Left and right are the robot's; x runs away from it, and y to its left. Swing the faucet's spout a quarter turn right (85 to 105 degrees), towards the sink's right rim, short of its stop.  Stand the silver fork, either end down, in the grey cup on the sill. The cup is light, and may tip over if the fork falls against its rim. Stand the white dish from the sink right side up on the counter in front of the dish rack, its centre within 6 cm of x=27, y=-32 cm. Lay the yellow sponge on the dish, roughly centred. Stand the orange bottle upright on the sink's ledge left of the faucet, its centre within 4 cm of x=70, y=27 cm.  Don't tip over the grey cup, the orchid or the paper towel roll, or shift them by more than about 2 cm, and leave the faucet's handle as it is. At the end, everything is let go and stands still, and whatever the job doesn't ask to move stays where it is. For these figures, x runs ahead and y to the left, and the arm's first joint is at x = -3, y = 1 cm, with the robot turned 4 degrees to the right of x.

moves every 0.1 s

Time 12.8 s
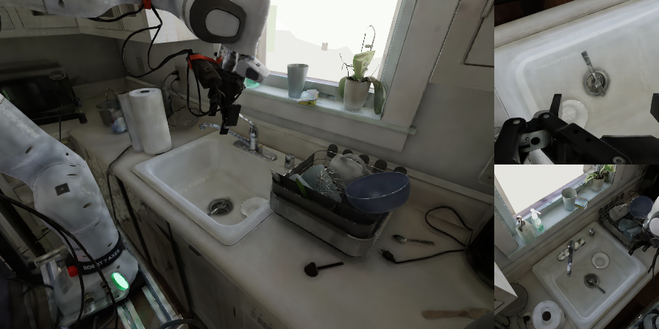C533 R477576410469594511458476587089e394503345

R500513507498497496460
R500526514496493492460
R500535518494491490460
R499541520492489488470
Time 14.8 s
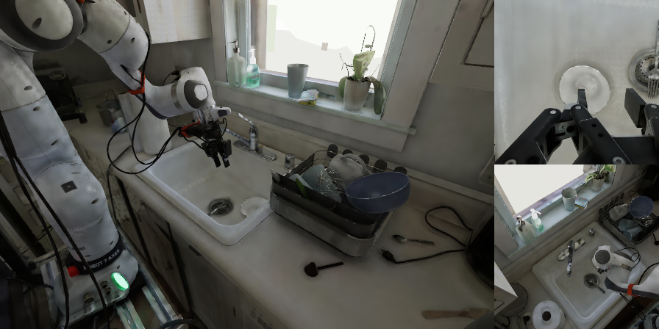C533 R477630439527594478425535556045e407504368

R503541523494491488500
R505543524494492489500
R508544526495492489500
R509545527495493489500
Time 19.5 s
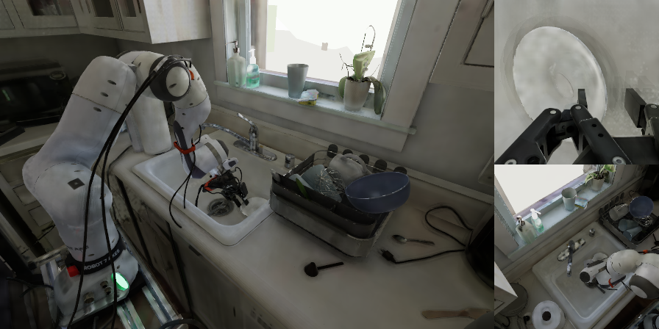C533 R495689451552582474427558536045e439538408

R502504500
R501502500
hold
hold
hold
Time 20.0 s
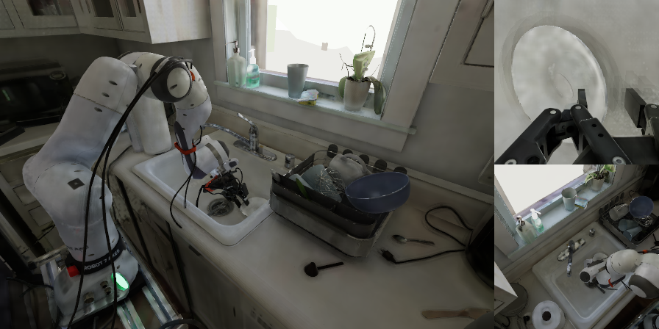C533 R496690451551582474427558537045e440539408

hold
hold
hold
hold
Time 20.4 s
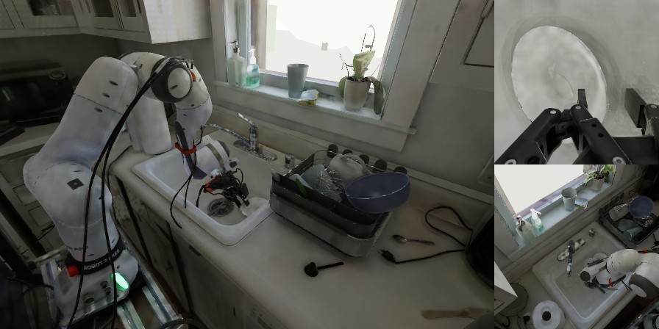C533 R496690450551582474427557537045e440539408

hold
hold
hold
hold
R500499499500500500460
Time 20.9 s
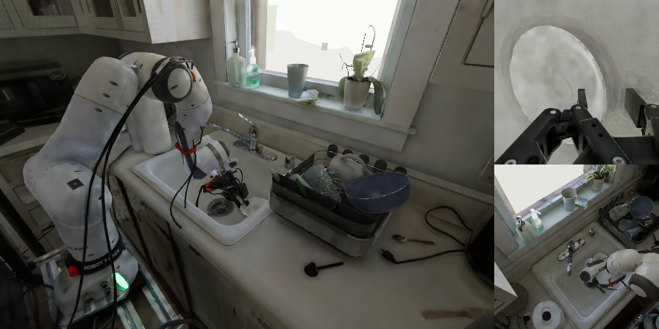C533 R496690451551582474427557537043e440539408

R500499499500500500460
R500499499500500500460
R500499499500500500469
R500499500500500500480
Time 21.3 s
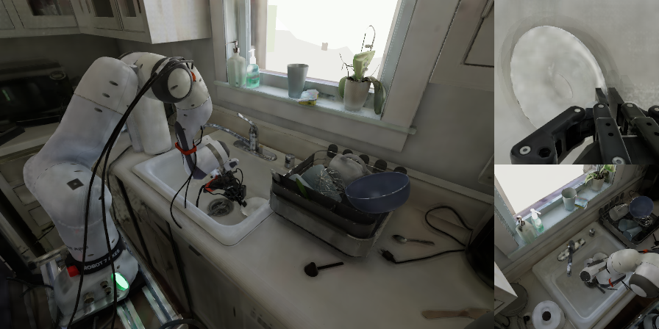C533 R496690450551582474427557537007e440539408

R499499500500500500491
hold
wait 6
R497482499
R495465498
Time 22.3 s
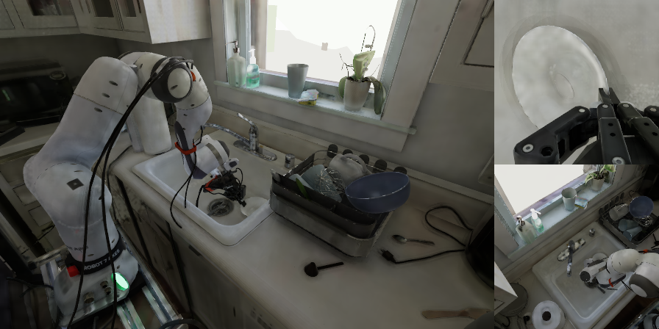C533 R496690451551582475427557537004e440538408

R491446491
R487432484
R483423475
R479420469497500500497
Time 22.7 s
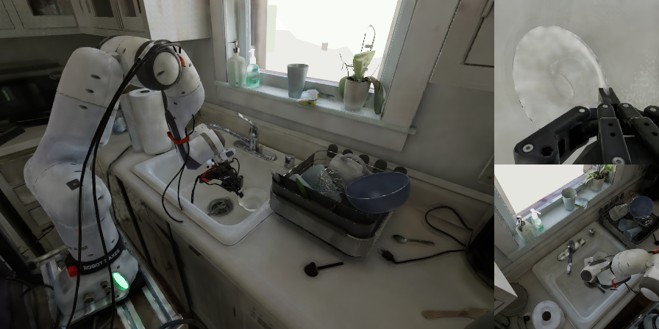C533 R493677451551583477427556539004e436529402

R476420465496500500497
R475421463496500500497
R481442470497500500497
R488462476
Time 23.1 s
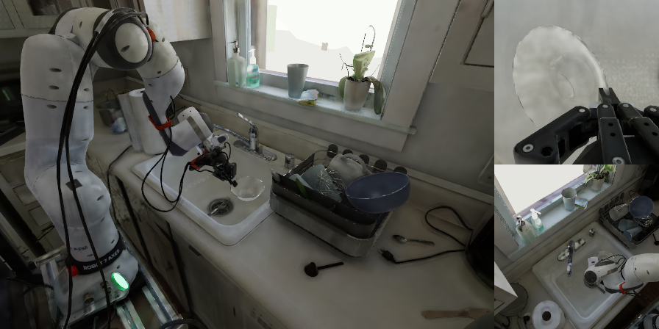C533 R487656445552582477427557538004e425515389

R494480482
R498491487497500501497
R500494491497500501497
R501494494497500501497
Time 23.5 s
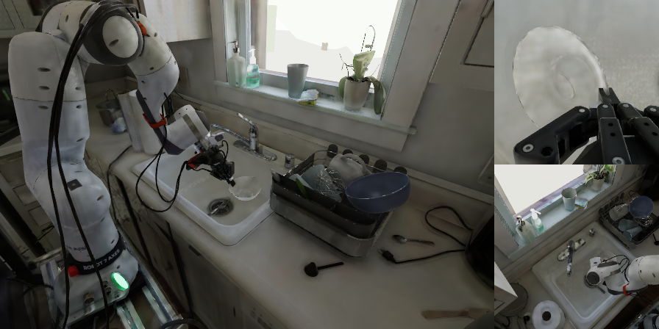C533 R485654442552582476427557538004e422512386

R501493496
R501493498
R501495499
R500497500
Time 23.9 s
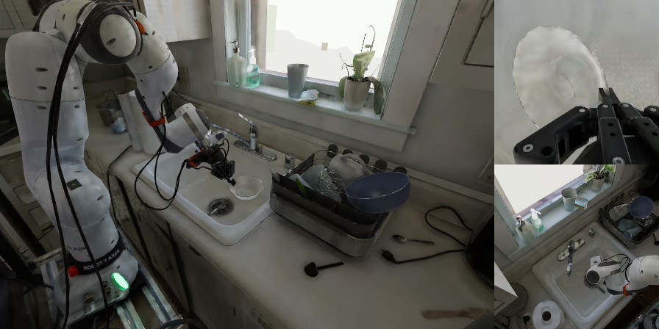C533 R486652441551582474427557537004e421512385

hold
hold
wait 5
R488486486500503500497
R476471471500506500497
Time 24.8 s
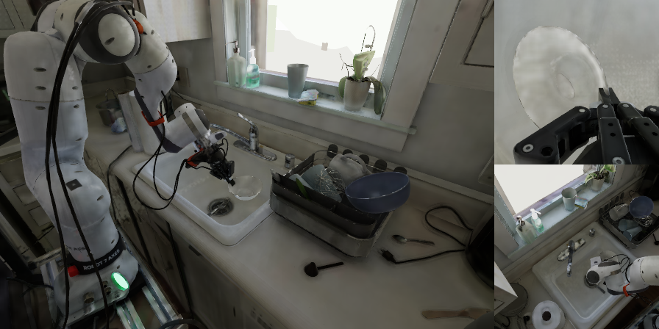C533 R485652441551582474427557537004e421512384

R466457458500508500497
R461446450501508499497
R464442443501509499497
R467443438501509498497
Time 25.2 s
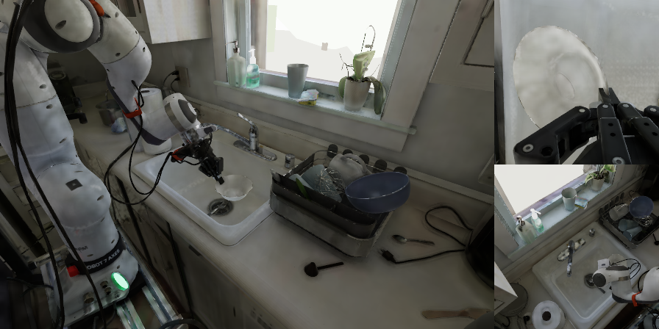C533 R474639427546582467431557545004e408505370

R480453440501508498497
R491464444502506498497
R500472449502506499497
R503482463502504500497
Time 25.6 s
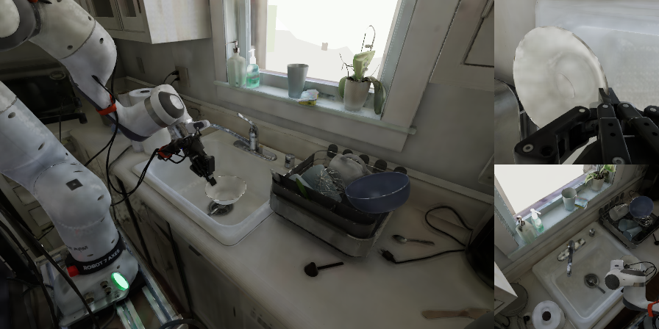C533 R471629410545581463436558550004e394503353

R511487465502504500497
R517490465501504500497
R523491461501505500497
R521492469501504500497
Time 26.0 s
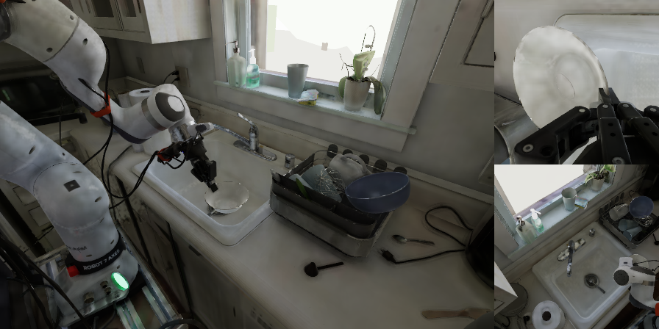C533 R474627399541582461438557554004e390503346

R526493469501503499497
R530495469501502498497
R535496466501502498497
R530498474
